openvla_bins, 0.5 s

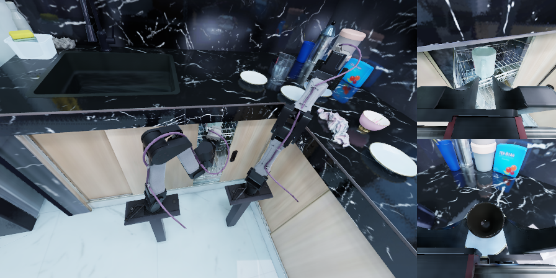R 574 -293 858, 60 -38 71, 77 52 -38, 77. L 23 -27 866, 19 -80 57, 98 21 -3, 33. Camera 416, 11 -68 -72

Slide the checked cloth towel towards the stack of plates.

128 128 128 128 128 127 255 128 128 128 128 128 128 100
